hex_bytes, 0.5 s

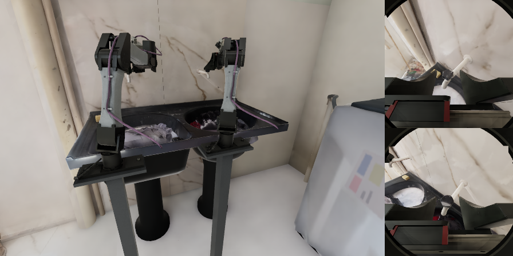R 102 86 1196, -86 4 51, 51 -2 86, 65. L -365 90 1027, -88 4 48, 48 2 88, 65. Camera 384, 0 40 92, 100 0 0

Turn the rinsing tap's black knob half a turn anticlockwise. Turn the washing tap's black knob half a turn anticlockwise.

7ED7FE8097F47FE80F3E07EF80C7FF7E27FF8153E9
